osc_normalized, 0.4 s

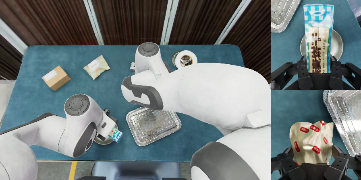R 524 -48 72, 0 3 -100, -99 11 0, 79. L 324 144 84, 0 0 -100, -84 54 0, 43. Camera 195 -28 834, 38 2 -92, 2 -100 -2

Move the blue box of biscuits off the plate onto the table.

[0.113, 0.066, -0.123, -0.006, 0.006, -0.023, -0.86, 0.000, 0.000, 0.000, 0.000, 0.000, 0.000, -0.02]
